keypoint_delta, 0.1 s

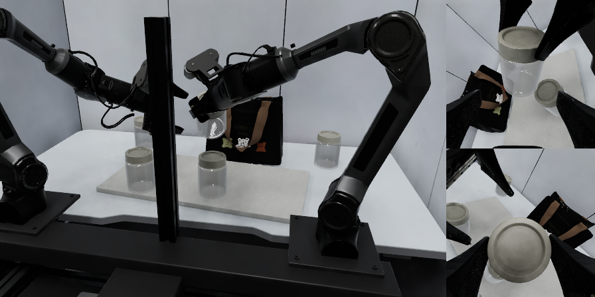R -29 219 824, -32 42 85, 78 -39 49, 72. L -103 250 856, 91 36 22, -5 61 -79, 100. Camera 487, 0 38 93, 100 -1 0

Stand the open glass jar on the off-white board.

R500500500511495506490505493 L503501499501500501500500501
